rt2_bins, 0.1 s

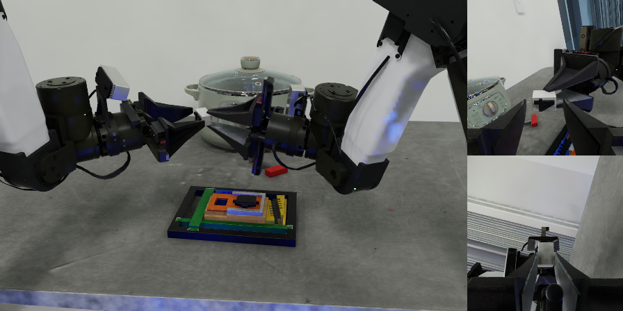R 329 53 161, 15 98 14, 21 11 -97, 18. L 320 85 163, 56 -83 5, -80 -55 -24, 39. Camera -338 -46 368, 93 9 -37, 10 -99 0

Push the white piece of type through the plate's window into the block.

0 128 128 128 128 128 128 243 129 126 127 128 128 128 143
